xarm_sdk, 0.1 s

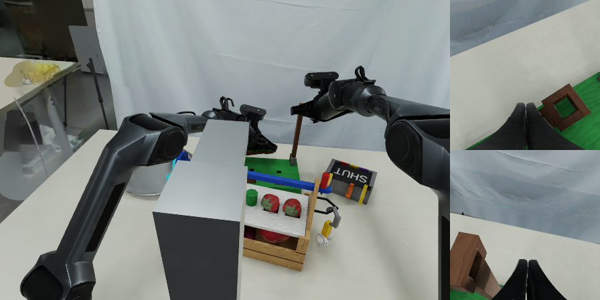R 589 -126 197, 75 17 -64, 23 -97 1, 0. L 576 25 81, 66 -28 -70, -40 -92 -1, 0. Camera -176 -22 566, 81 17 -56, 20 -98 0
right.set_servo_cartesian([588.9, -126.4, 196.9, 179.5, -50.2, 13.7])
right.set_gripper_position(0)
left.set_servo_cartesian([575.9, 24.9, 81.3, -179.4, -45.9, -24.0])
left.set_gripper_position(0)

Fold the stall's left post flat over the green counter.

right.set_servo_cartesian([587.4, -123.6, 200.7, 180.4, -50.1, 13.1])
left.set_servo_cartesian([573.8, 17.8, 52.3, -179.9, -45.5, -25.8])
